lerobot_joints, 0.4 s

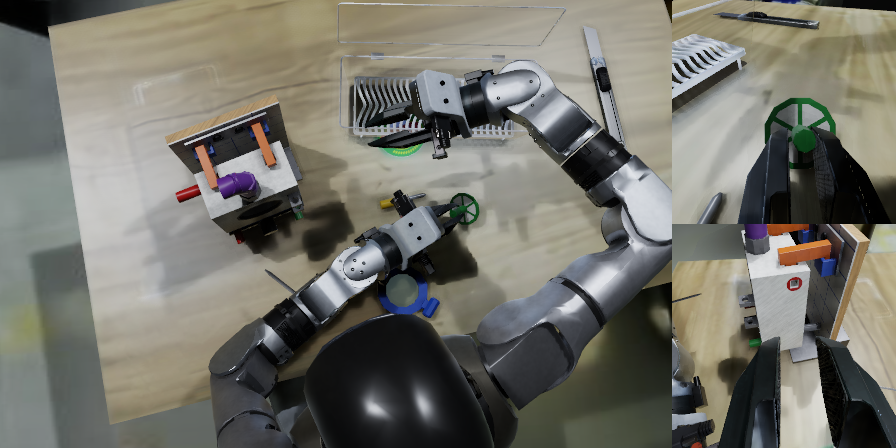R joints -35 -83 26 -1 69 9 59, 287 -131 184, 28 90 -35, 95 -30 -1, 18. L joints -45 8 -72 10 -30 9 -10, 173 -206 37, 6 -96 -26, -100 -6 -1, 11. Camera 100 19 931, 15 -8 -99, -46 -89 0
{"right_j1.pos": -34.9, "right_j2.pos": -82.8, "right_j3.pos": 25.6, "right_j4.pos": -1.2, "right_j5.pos": 68.6, "right_j6.pos": 9.3, "right_j7.pos": 58.9, "right_grip.pos": 22, "left_j1.pos": -44.8, "left_j2.pos": 7.7, "left_j3.pos": -71.5, "left_j4.pos": 10.1, "left_j5.pos": -30.5, "left_j6.pos": 9.2, "left_j7.pos": -10.3, "left_grip.pos": 14}

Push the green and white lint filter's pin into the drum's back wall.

{"right_j1.pos": -34.9, "right_j2.pos": -82.8, "right_j3.pos": 25.6, "right_j4.pos": -1.2, "right_j5.pos": 68.6, "right_j6.pos": 9.3, "right_j7.pos": 58.9, "right_grip.pos": 22, "left_j1.pos": -47.3, "left_j2.pos": 11.8, "left_j3.pos": -69.5, "left_j4.pos": -1.4, "left_j5.pos": -32.7, "left_j6.pos": 16.7, "left_j7.pos": -7.7, "left_grip.pos": 0}
